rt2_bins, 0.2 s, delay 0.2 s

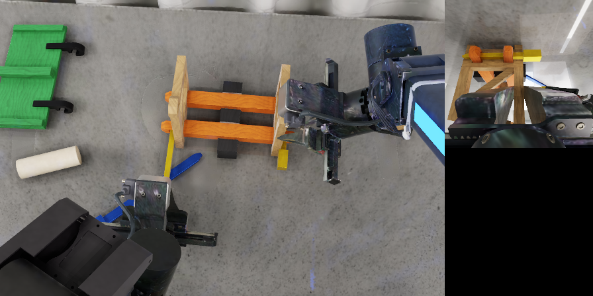R 466 -82 84, 4 72 -69, -100 6 0, 14. L 382 92 33, 85 -7 -53, 8 100 0, 14. Camera 163 2 834, 35 1 -94, 2 -100 0

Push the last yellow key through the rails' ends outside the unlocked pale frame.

0 128 128 128 128 128 128 255 138 127 128 129 129 130 255
